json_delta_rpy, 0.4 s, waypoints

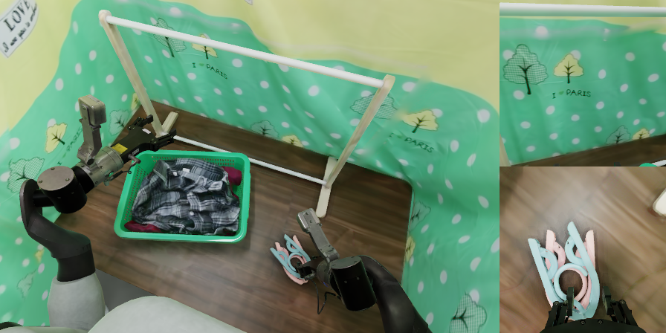R 309 -127 39, 26 22 -94, 62 -78 -1, 37. L 467 320 273, 92 -27 -28, -27 -96 1, 71. Camera 126 -18 844, 46 14 -88, 30 -96 0

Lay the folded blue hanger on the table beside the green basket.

{"right": {"position": {"x": 8.3, "y": 1.4, "z": -22.9}, "rotation": {"roll": -0.5, "pitch": -0.2, "yaw": 0.1}}}
